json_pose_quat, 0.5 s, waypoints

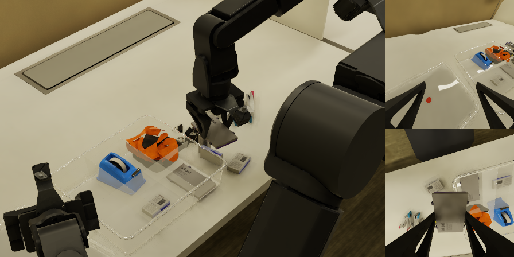R 389 -19 111, -1 1 -100, 24 97 1, 55. L 422 380 147, 80 -37 -47, -42 -91 0, 99. Camera -284 756 949, 53 -56 -63, -73 -69 -1
{"right": {"position": [0.389, -0.019, 0.111], "rotation": [0.007, -0.122, -0.992, -0.004], "gripper": 0.055}, "left": {"position": [0.422, 0.380, 0.147], "rotation": [0.109, 0.837, -0.186, 0.503], "gripper": 0.099}}

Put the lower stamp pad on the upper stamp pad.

{"right": {"position": [0.392, 0.042, 0.110], "rotation": [0.002, -0.002, -1.000, -0.004], "gripper": 0.043}}
